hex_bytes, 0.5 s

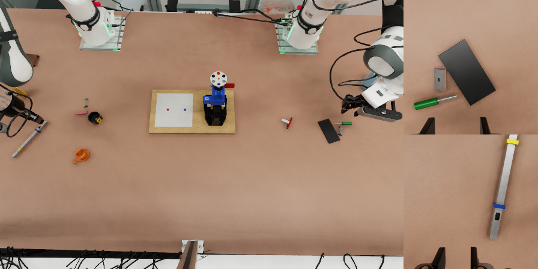R -668 821 341, -1 100 2, -92 -2 40, 29. L 601 803 368, -1 100 0, -97 -1 26, 50. Camera 936, 0 95 32, 100 0 0

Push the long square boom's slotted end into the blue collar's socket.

97099F90C8067FA8FCA9E8008008008008008006FE
